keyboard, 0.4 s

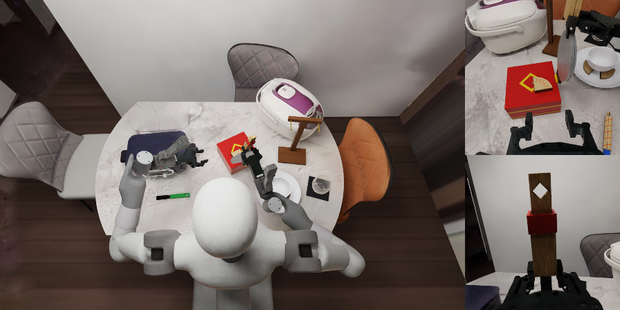R 58 914 518, -37 -28 88, 90 11 42, 28. L -138 952 500, 80 47 37, 40 4 -92, 46. Camera 1202, -1 88 47, 100 1 0

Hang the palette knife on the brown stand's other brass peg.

R> d100 f28 w13 i1 e12 l2 x22 L> a61 f67 s27 k9 e9 j21
